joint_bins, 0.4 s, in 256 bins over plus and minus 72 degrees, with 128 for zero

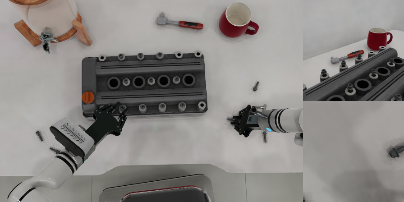R joints 2 105 -92 -88 -132 -79 295, 264 -255 17, 16 31 -94, -90 44 -1, 12. L joints 4 -91 141 96 151 -1 -178, 317 83 109, 63 -61 -48, -69 -72 1, 22. Camera 160 12 972, 20 -2 -98, -10 -99 0

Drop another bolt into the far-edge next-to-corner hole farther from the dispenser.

117 124 130 114 138 134 107 0 134 134 117 148 124 152 122 94
